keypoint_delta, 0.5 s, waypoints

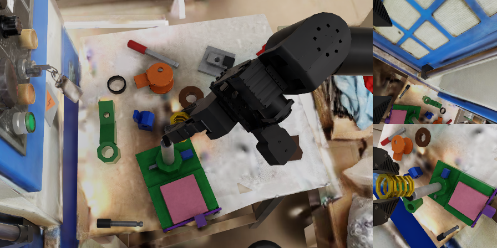R -13 817 324, -47 86 19, -61 -17 -77, 40. L -209 511 -73, -32 84 44, 81 0 59, 108. Camera 1039, 0 93 37, 100 0 0

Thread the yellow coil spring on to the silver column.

R481500484476491478528508536
